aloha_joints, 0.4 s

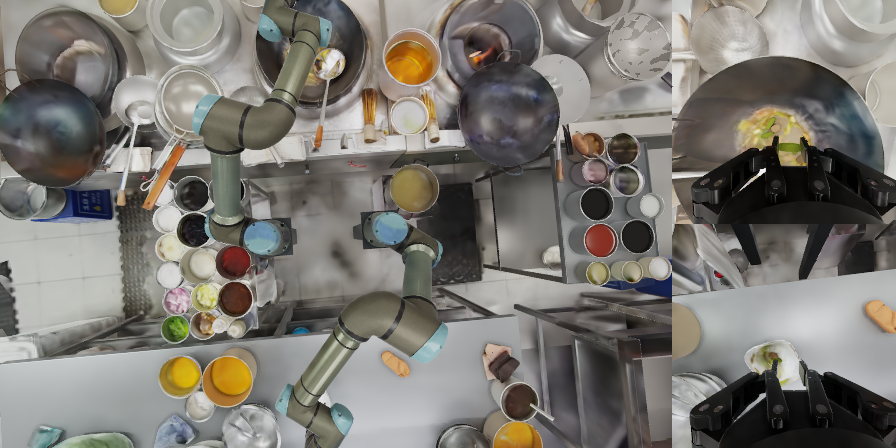R joints -126 -56 76 -110 -90 -28, -649 77 181, 0 -1 -100, -12 -99 1, 36. L joints 70 -46 61 -110 -88 61, 795 83 171, 10 1 -100, 98 16 10, 37. Camera -14 -1 1349, 4 -3 -100, -8 -100 3
[1.214, -0.802, 1.064, -1.921, -1.541, 1.064, 0.42, -2.194, -0.986, 1.318, -1.914, -1.577, -0.493, 0.41]

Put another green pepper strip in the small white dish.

[1.248, -0.962, 1.247, -1.945, -1.551, 0.964, 0.41, -2.145, -1.149, 1.485, -1.918, -1.577, -0.529, 0.42]
